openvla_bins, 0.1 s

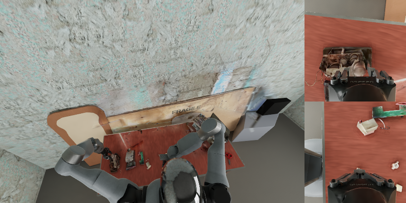R 94 588 1150, -23 69 69, -8 -72 69, 0. L -383 511 1197, 28 62 74, -26 -69 67, 46. Camera 1293, -3 -69 -72

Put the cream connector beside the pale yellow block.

128 129 130 128 128 128 80 128 128 128 128 128 128 117
